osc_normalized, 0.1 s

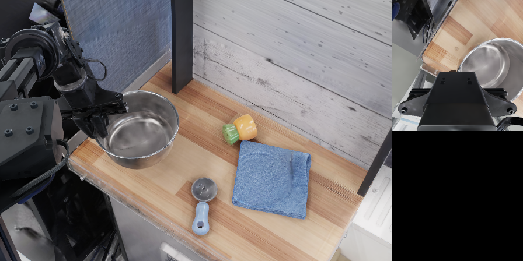R 253 195 91, 11 -16 -98, 59 -79 19, 4. Camera 2 -150 625, 48 35 -80, 59 -81 0

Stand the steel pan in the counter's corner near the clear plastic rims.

[0.012, -0.007, -0.034, 0.002, 0.000, 0.010, 1.00]
